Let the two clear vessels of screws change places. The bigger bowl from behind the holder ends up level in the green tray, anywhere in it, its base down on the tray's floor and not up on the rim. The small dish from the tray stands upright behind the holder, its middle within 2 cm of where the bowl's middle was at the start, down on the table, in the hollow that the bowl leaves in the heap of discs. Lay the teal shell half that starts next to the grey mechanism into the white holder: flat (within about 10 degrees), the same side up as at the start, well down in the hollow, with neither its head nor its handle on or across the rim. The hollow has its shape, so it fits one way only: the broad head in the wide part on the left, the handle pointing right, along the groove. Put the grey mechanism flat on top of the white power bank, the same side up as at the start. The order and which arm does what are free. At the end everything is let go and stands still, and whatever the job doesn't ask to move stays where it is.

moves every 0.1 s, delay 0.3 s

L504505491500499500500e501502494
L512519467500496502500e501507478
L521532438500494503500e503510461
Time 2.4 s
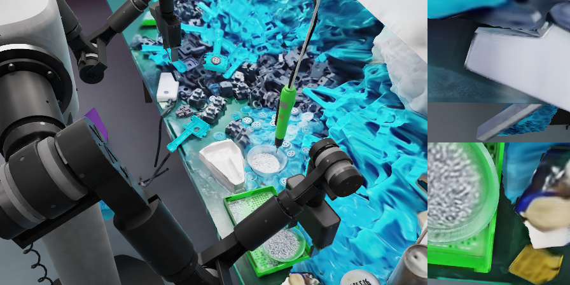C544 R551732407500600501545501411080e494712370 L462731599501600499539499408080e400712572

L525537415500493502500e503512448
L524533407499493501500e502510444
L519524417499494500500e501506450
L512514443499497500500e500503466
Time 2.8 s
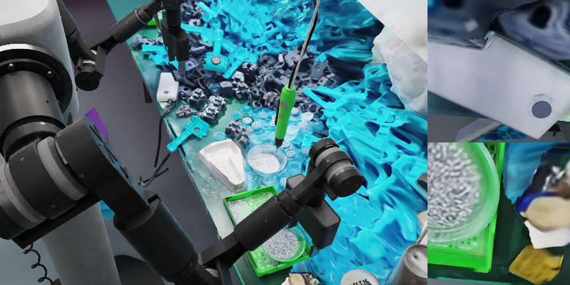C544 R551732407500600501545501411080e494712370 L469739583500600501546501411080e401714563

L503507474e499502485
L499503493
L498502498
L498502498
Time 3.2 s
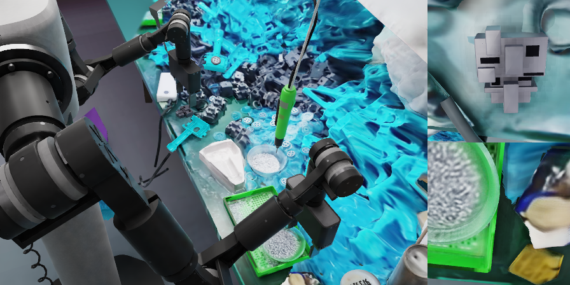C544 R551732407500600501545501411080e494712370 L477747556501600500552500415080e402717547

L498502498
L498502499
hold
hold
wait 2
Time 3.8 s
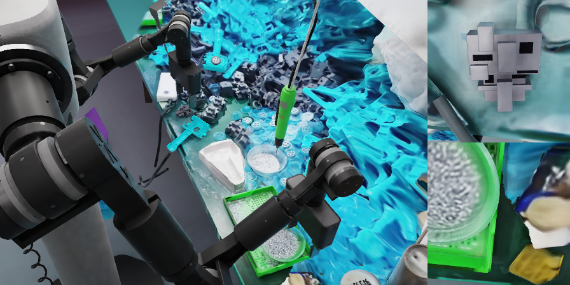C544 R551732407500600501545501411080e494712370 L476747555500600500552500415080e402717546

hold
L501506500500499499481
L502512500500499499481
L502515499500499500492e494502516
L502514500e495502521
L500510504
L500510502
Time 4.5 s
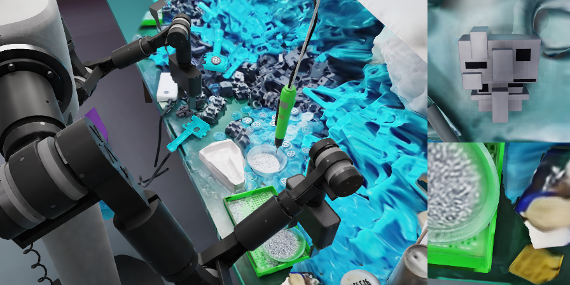C544 R551732407500600501545501411080e494712370 L477750554501600499554499416063e401717547

L500513500e495501514
L499514500e494501517
L498510503
L499507502501500500494
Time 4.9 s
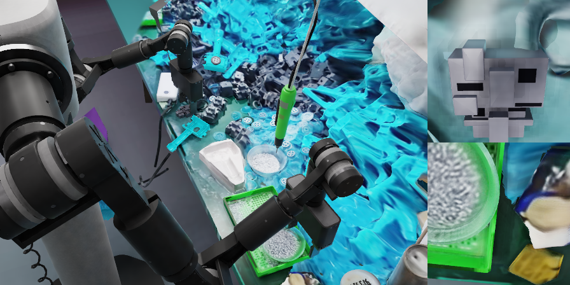C544 R551732407500600501545501411080e494712370 L478755555501600500554499416062e399718552

L500505501500500500494
L500503500500500500471e500499510
L500501500500500500472e500499510
L499500502501500501487
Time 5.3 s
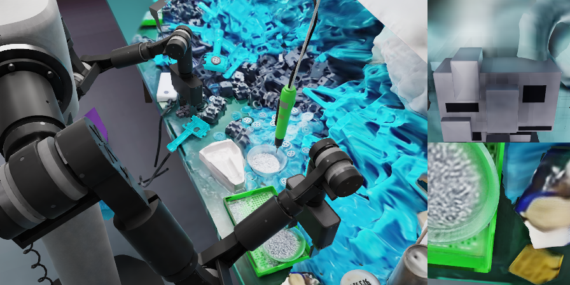C544 R551732407500600501545501411080e494712370 L478759555501600500554499416058e397718556

L500500501500500500487
L501500500500500500487
L500494500
L500487500
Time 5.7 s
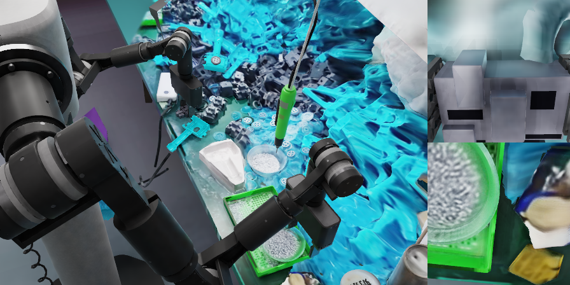C544 R551732407500600501545501411080e494712370 L477760555501600500554500416044e397718558

L500478500
L501469500e511493509
L497472507e507494515
L492477517
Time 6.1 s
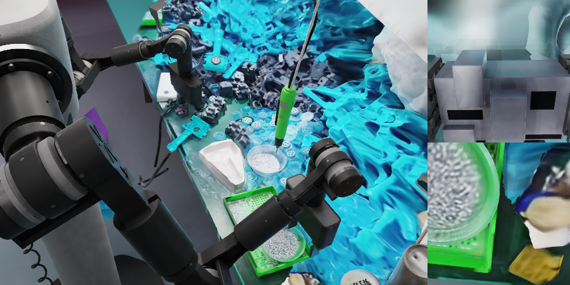C544 R551732407500600501545501411080e494712370 L476757555500600501554501416044e398718559

L494489511
L499497504
hold
hold
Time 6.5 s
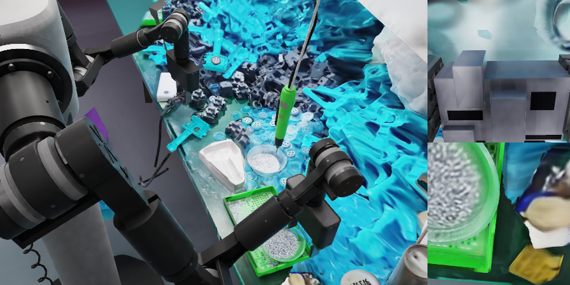C544 R551732407500600501545501411080e494712370 L475746558500600500554500416044e400716562

L489503525e488503512
L466506572e467505535
L458504584e461504540
L475501548e478501523
L494500512
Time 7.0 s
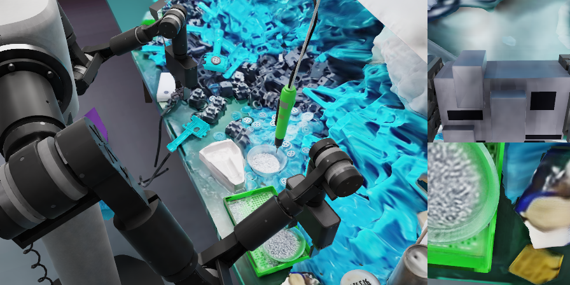C544 R551732407500600501545501411080e494712370 L471746566501600500553499415044e398716566

hold
hold
hold
L500506499
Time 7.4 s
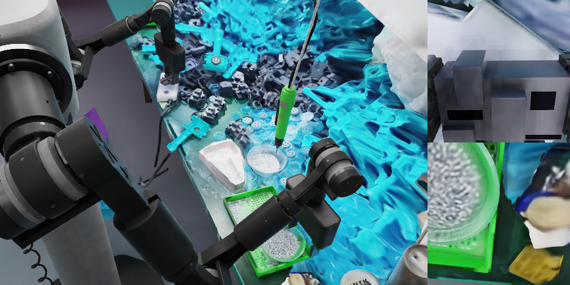C544 R551732407500600501545501411080e494712370 L463747583500600501554500416044e389717574

L500512499
L498514498
L498510499
L499506500
L500503500500500500514
L500501500500500500513
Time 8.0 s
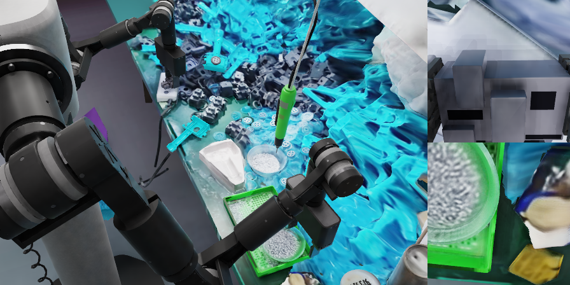C544 R551732407500600501545501411080e494712370 L463751582501600500554500416044e387718574

L500500500500500500506
hold
hold
hold
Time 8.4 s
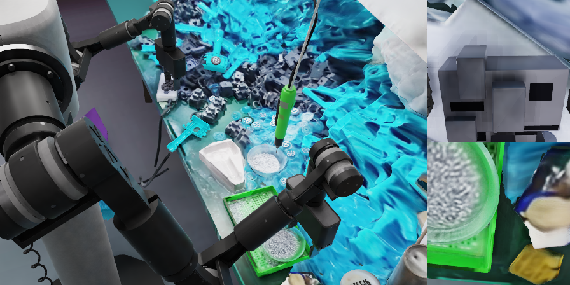C544 R551732407500600501545501411080e494712370 L463752582501600500554500416056e387718574

L500488500
L500476500
L505465488e522495488
L508460476e529494479
L508475480
L505492493
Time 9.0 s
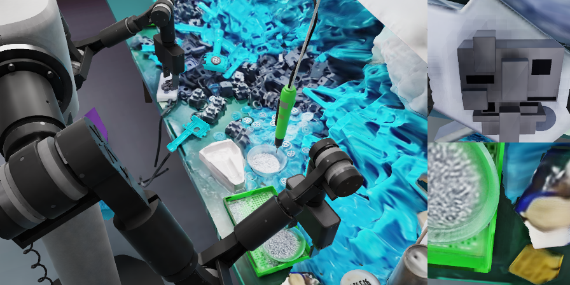C544 R551732407500600501545501411080e494712370 L462746582499600501554501416056e389717574

hold
hold
L504504489499498501500e503501493
L513512460498494502500e510502475
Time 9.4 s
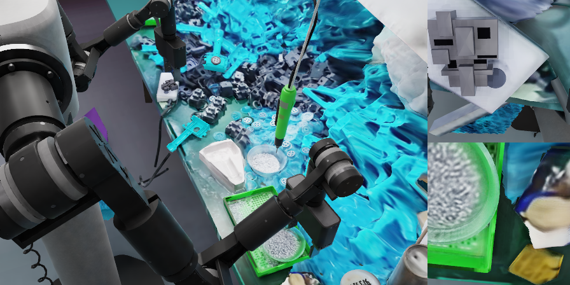C544 R551732407500600501545501411080e494712370 L465737576501600500554500416056e396716568

L523518425497490504500e518501453
L527518401496489504500e523498438
L526511394496489503500e522494434
L521503406498491502500e518491442
L514498437499495500500e512492462
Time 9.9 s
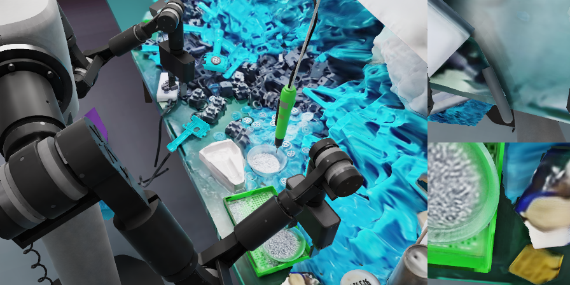C544 R551732407500600501545501411080e494712370 L471743556497600498565500424056e401716557

L505498473e504497484
L500499494
hold
hold
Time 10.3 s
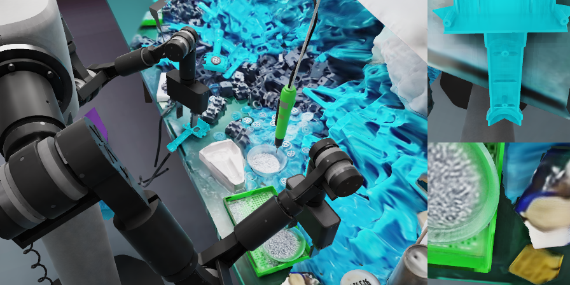C544 R551732407500600501545501411080e494712370 L478744525496600495573500432056e407714537

hold
L500506500500500500486
L499512500500500501486
L498515500500500501494e496503520
L498515499e496504526
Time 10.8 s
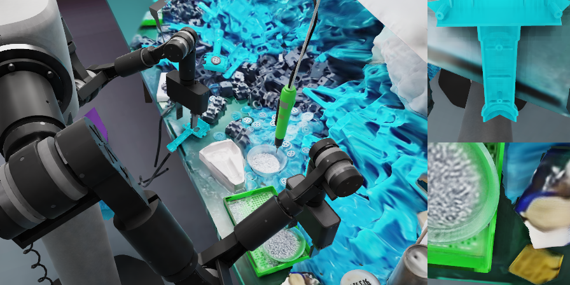C544 R551732407500600501545501411080e494712370 L478745524496600495573499432052e407714537

L497515504
L498509502
L499509500e499500519
L499512499e499500524
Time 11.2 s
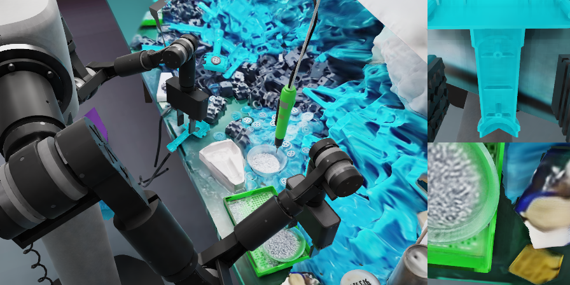C544 R551732407500600501545501411080e494712370 L478750524495600494573500432043e406715543

L499513503
L499509501500499500493
L499506500500499500493
L499503500500500500471e502498514
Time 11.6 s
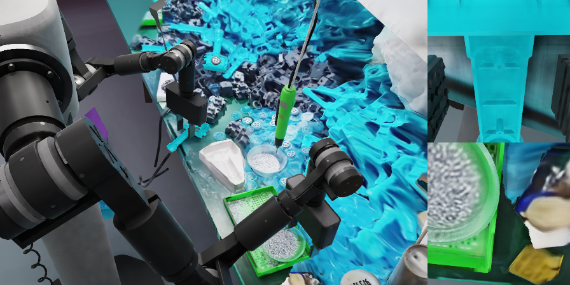C544 R551732407500600501545501411080e494712370 L477755523495600494573500432043e405716549

L499501500500500500472e503497514
L501500504501500500487
L501500501500500500489
L500499500500500500489
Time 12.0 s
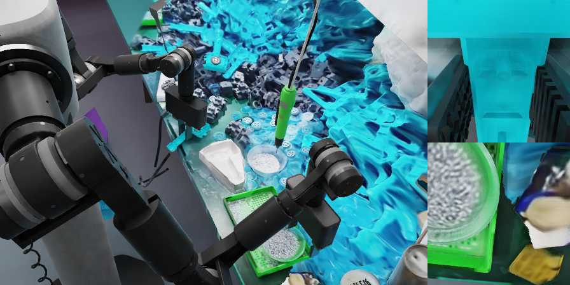C544 R551732407500600501545501411080e494712370 L477757523495600494574500432022e404716551

L500499500500500500489
L500492500
L500484500
L502476499500492500490
L504472497500483500490e511493500
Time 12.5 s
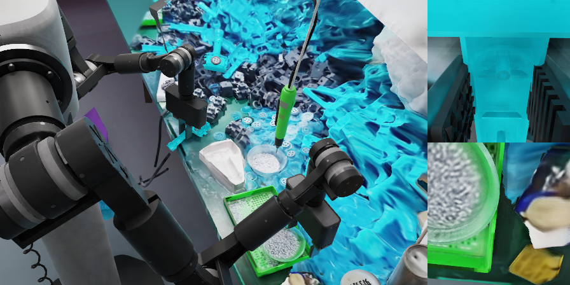C544 R551732407500600501545501411080e494712370 L477757524495600495574500432021e405715553

L510473490499481499490e516490498
L516474487500482499490
L511484490501473501490
L505494495501464502490e503499485
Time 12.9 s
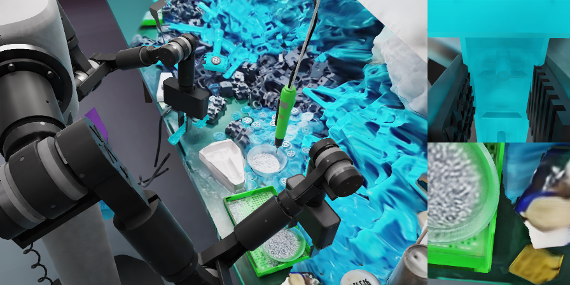C544 R551732407500600501545501411080e494712370 L477748522495600493584501446021e408713551

L500499496500478501490e500500497
L500500500500496500490
hold
hold
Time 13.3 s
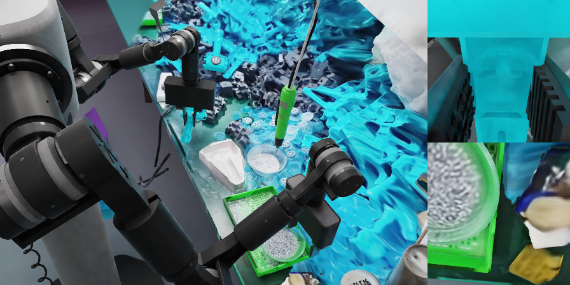C544 R551732407500600501545501411080e494712370 L481742519497600493599502483021e412711546

hold
L502500497e502499501
L510500491499497499490e506496503
L519499483498493497490e512491506
L526499476497491496490e517487509
L530500472497489497490e522483511
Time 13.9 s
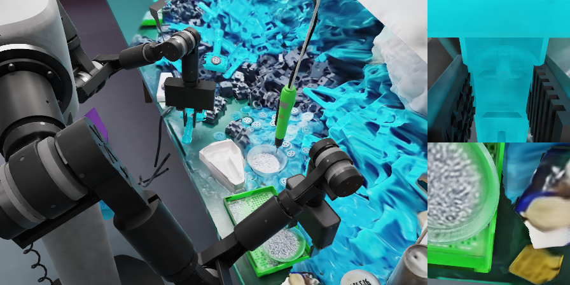C544 R551732407500600501545501411080e494712370 L482742518497600492599502486021e413711547

L531501470497487498490e525479511
L530501470496485498490e525477512
L528502473496484499490e524476512
L526503478496484500490e523476511
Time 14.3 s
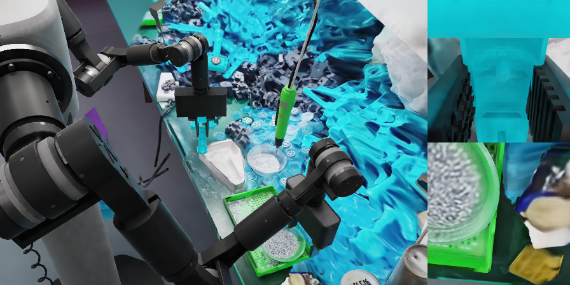C544 R551732407500600501545501411080e494712370 L493743507503599487600497502021e419705550

L523503483496484500490e521477510
L519503489497486501490e517480509
L514503493498489501490e513484506
L509501497499494500490e508490503
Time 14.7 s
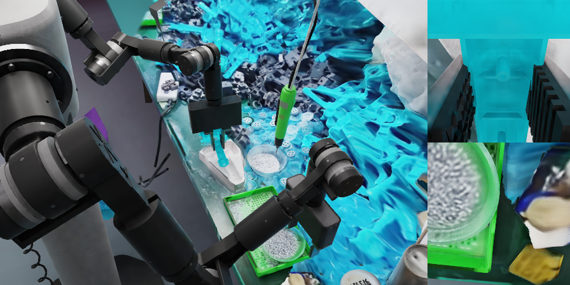C544 R551732407500600501545501411080e494712370 L504744495508598480596498527021e429696554

L504500500e504495501
hold
hold
hold
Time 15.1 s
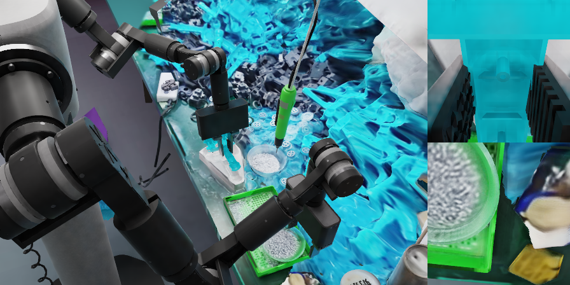C544 R551732407500600501545501411080e494712370 L509745492510597478592500540021e433691557

hold
L501508498e501499500
L502523497e502498502
L501527498e502497503
L500515501e501498502
L500504501
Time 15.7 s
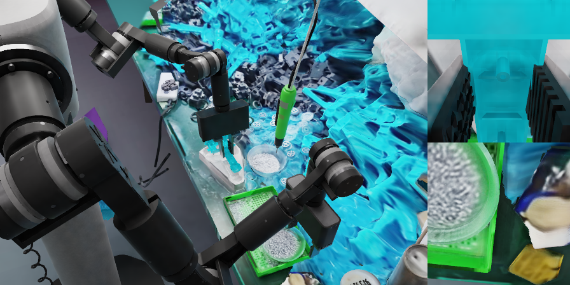C544 R551732407500600501545501411080e494712370 L509748491510597478592500540021e433690557

hold
hold
hold
L500500500500500500514
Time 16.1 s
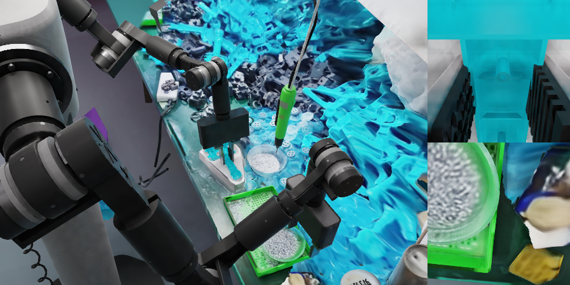C544 R551732407500600501545501411080e494712370 L509753491510597478592500540021e434690558

L500500500500500500514
L500500500500500500506
hold
hold
hold
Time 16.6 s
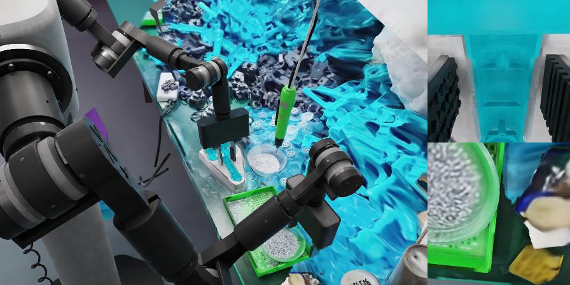C544 R551732407500600501545501411080e494712370 L509753491510597479592500540034e434690558

L500489500500500500506
L500478500500500500506
L496467511500500500512e495506500
L491461523500500500510e490511505
L486463528499500500514
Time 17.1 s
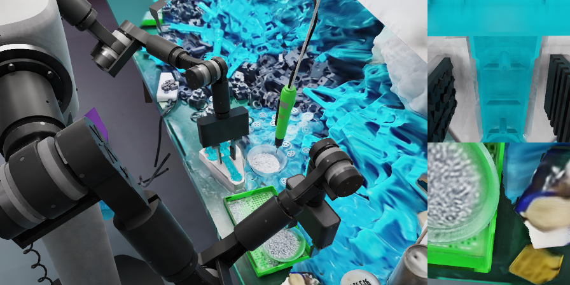C544 R551732407500600501545501411080e494712370 L509751491509597479592500540038e434690558

L485464536500500499511
L487472534e487511511
L490479528e487515499
L493491510
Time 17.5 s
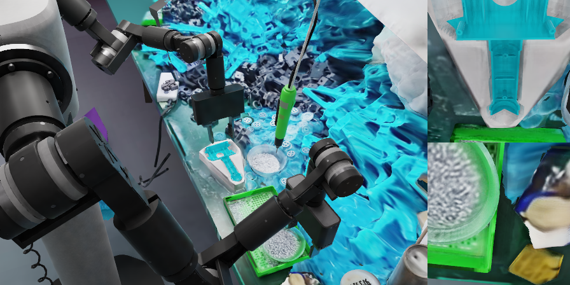C544 R551732407500600501545501411080e494712370 L504735500509597479592500539058e431692561

L499498502
hold
hold
hold
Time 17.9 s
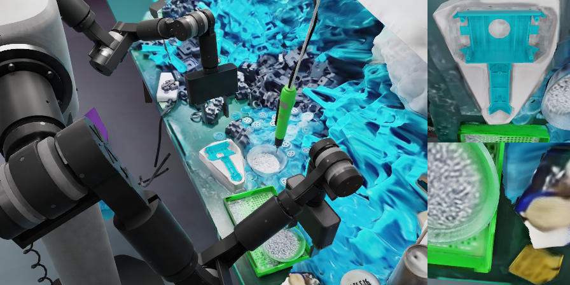C544 R551732407500600501545501411080e494712370 L501728509510597479592499540059e428695564

hold
R501500504500497499500e500500500
R504500514500490497500e502498501
R506500527501480494500e504496502
R507500541501471491500e506495502
R504501552500463490500e508493503
R500501561499457488500e510491503
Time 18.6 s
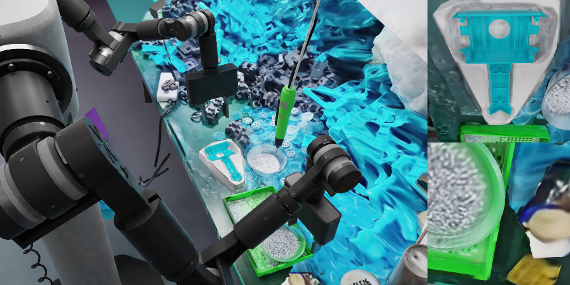C544 R553732411503600501554499416080e495711371 L501728509510597479592499540059e428695564

R494502567499454487500e511490502
R485504568499452487500e512489501
R477507566498451487500e512489500
R470511561497451487500e512488500
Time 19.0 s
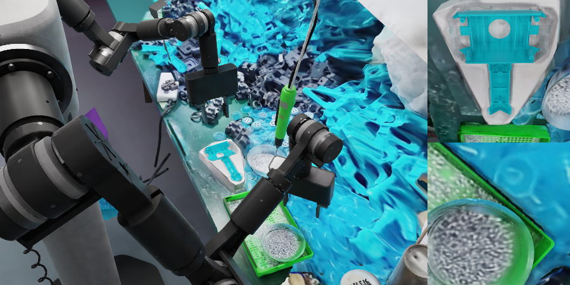C544 R554733435518598508590487459080e498708371 L501728509510597479592499540059e428695564

R466513554497454488500e512488500
R464515545497459489500e512489499
R465516535497464490500e511489499
R469514525497471492500e509491499
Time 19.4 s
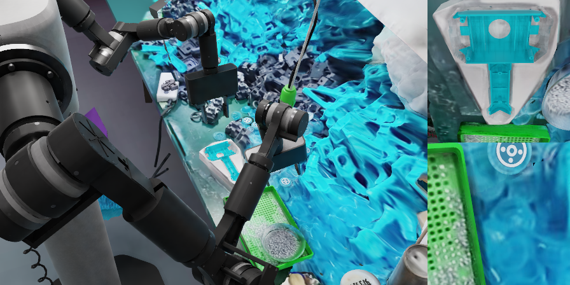C544 R544736463526594523591469529080e502704371 L501728509510597479592499540059e428695564

R476511516498479494500e507493500
R486507509499487497500e504496500
R495504503499495499500e502498500
hold
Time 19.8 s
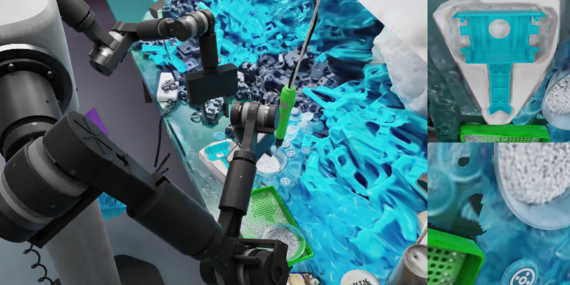C544 R530742477525592532561460568080e506700371 L501728509510597479592499540059e428695564

hold
hold
hold
R501505502500500500460
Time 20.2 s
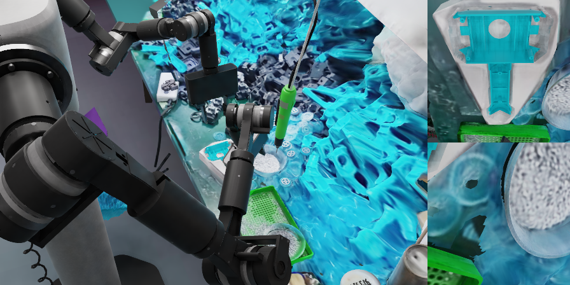C544 R527743478524591533555460573080e507700371 L501728509510597479592499540059e428695564

R503510504500500500460
R503513505500500500460
R503513506500500500476
R502510504500500500487
R501510504500500500495
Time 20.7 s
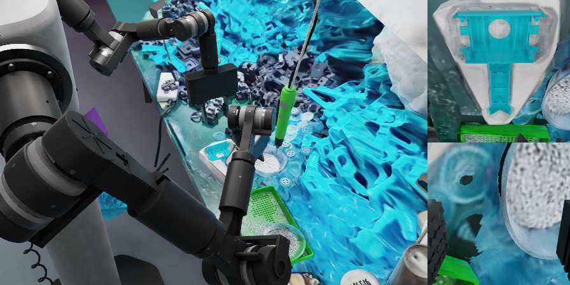C544 R529746479524591533555459573040e507700371 L501728509510597479592499540059e428695564

R502513504
R502514505
R502510503
R501506502500500500491
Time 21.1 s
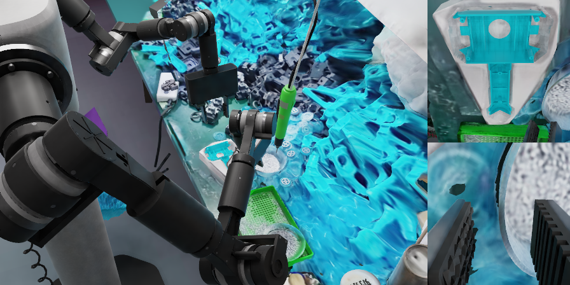C544 R531750481525591533555459572024e505701372 L501728509510597479592499540059e428695564

R501505502500500500491
R500503501499500500482
R500501500500500500484
hold
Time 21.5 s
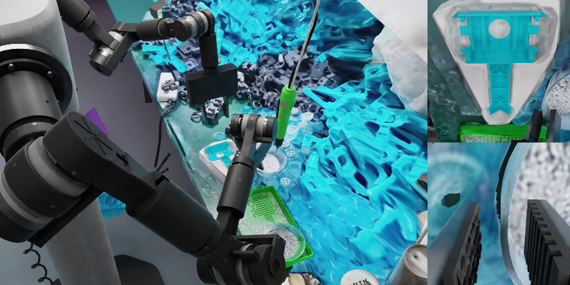C544 R532754482525591533555459572017e504702373 L501728509510597479592499540059e428695564

hold
hold
R499496500
R499492499
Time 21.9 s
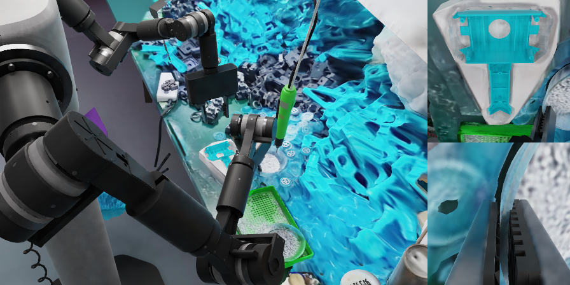C544 R531755482525591533555459573004e504702373 L501728509510597479592499540059e428695564

R498486497
R498483494
R497485491
R496488488
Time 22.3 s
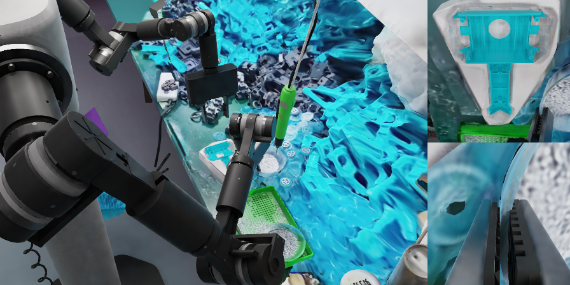C544 R530753482524591532555460573004e504702373 L501728509510597479592499540059e428695564

R496493487
R496497487
R496499488
R496499490
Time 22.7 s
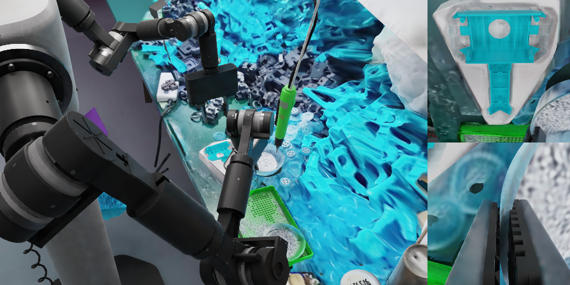C544 R528748478524592532555460573004e506701370 L501728509510597479592499540059e428695564

R496499491e506495491
R497499492e507494491
R500498494
R496491486
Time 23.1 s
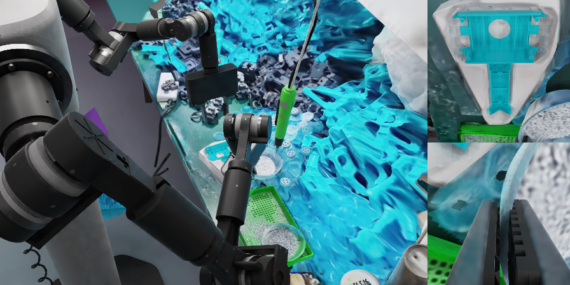C544 R526747473524592532555460573004e506701365 L501728509510597479592499540059e428695564

R491484477
R495489484
R500496495e505495496
Re504496500
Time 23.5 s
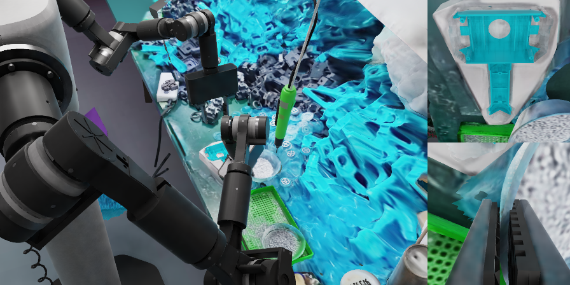C544 R524745468524592532555460573004e508699361 L501728509510597479592499540059e428695564

hold
hold
hold
R499500499e502498501
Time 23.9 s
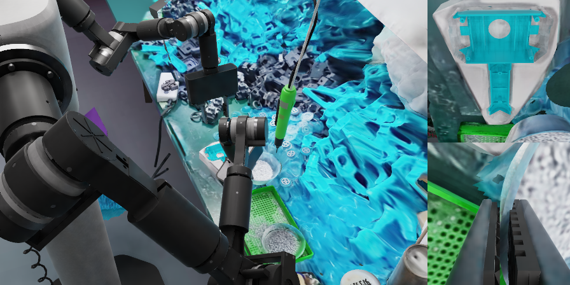C544 R523743465524592532555460573004e510697358 L501728509510597479592499540059e428695564

R498500497500503500497e505495499
R496500493499506500497e509490498
R495500489499508500497e514485496
R495500485500510500497e516480492
R496501480500512500497e518477490
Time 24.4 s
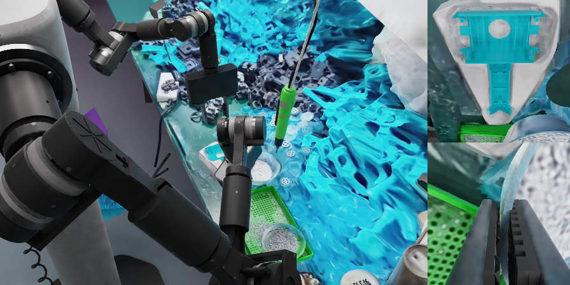C544 R522743464525592531558460571004e511696357 L501728509510597479592499540059e428695564

R497502476499513499497e518475490
R498502473499513499497e518474490
R499502472500512499497e516474489
R501502472499511499497e514476489
